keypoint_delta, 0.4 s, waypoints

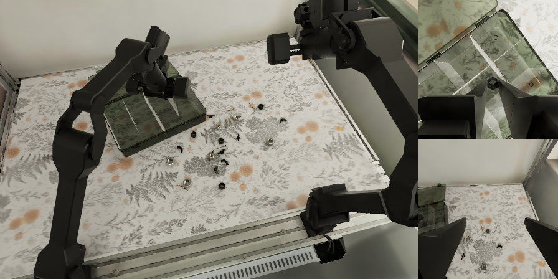R 206 422 533, -16 65 74, 98 1 20, 86. L -146 636 568, 10 95 30, 99 -5 -16, 14. Camera 716, 0 84 54, 100 0 0

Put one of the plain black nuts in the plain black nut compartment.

R500500500500499500500499500 L499516501487501501514499497
